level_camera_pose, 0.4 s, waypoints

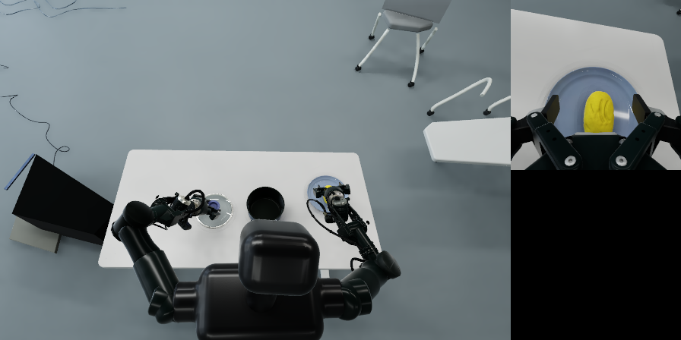R 328 1237 618, 7 71 71, 99 -15 5, 88. L -186 1285 537, 37 86 36, -70 0 71, 62. Camera 1360, 0 87 49, 100 0 0
R582809405507571571599485505088 L454821384537586536430500571062

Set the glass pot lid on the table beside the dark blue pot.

R585814404509575565600491498088 L454827384537586536430500571021
